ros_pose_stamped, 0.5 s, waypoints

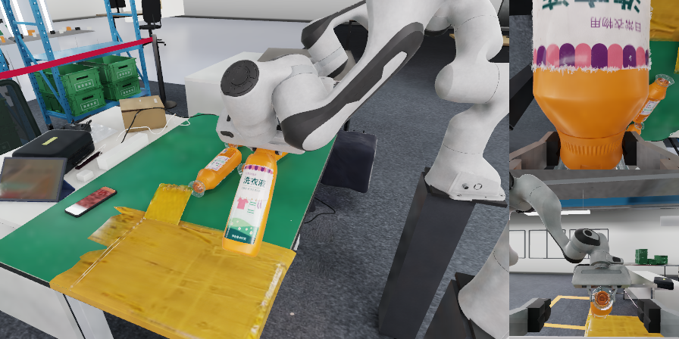R 506 -103 379, 0 100 0, 100 0 0, 78. L 532 106 288, 0 -64 -77, 100 -1 1, 49. Camera 350 775 639, 26 -82 -51, -95 -30 0
right_pose: {position: {x: 0.5064, y: -0.1027, z: 0.3792}, orientation: {x: -0.501, y: -0.499, z: -0.499, w: 0.501}}
right_gripper: {position: 0.0780}
left_pose: {position: {x: 0.5321, y: 0.1061, z: 0.2884}, orientation: {x: 0.669, y: 0.662, z: -0.237, w: 0.241}}
left_gripper: {position: 0.0493}

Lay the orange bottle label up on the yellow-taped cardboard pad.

right_pose: {position: {x: 0.5044, y: -0.1016, z: 0.3782}, orientation: {x: -0.501, y: -0.500, z: -0.498, w: 0.502}}
left_pose: {position: {x: 0.5625, y: 0.1427, z: 0.2068}, orientation: {x: 0.704, y: 0.685, z: -0.129, w: 0.133}}
left_gripper: {position: 0.0088}
